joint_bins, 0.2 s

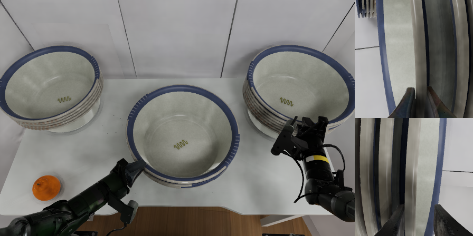R joints -13 79 -12 -1 -47 -88, 336 -368 218, 94 -21 -27, 26 -6 96, 20. L joints -46 64 -3 -1 -36 93, 203 112 190, 70 -62 -36, -26 24 -93, 8. Camera -5 -2 804, 51 2 -86, 2 -100 -1

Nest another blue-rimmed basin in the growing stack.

128 128 128 128 128 128 48 134 128 129 139 129 121 52
